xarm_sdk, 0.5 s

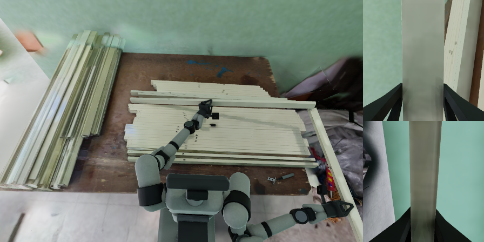R 27 -731 215, 21 -98 0, -8 -2 100, 18. L 631 -122 172, 82 -57 -8, -22 -18 -96, 45. Camera -149 43 1185, 53 2 -85, 4 -100 0
right.set_servo_cartesian([27.0, -730.7, 215.4, 90.0, -4.7, 12.3])
right.set_gripper_position(165)
left.set_servo_cartesian([631.3, -121.7, 171.5, -95.0, -15.6, -123.3])
left.set_gripper_position(423)

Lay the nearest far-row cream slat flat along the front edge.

right.set_servo_cartesian([27.0, -730.7, 215.3, 90.1, -4.7, 12.4])
right.set_gripper_position(0)
left.set_servo_cartesian([633.6, -121.7, 180.8, -93.5, -15.6, -123.8])
left.set_gripper_position(0)
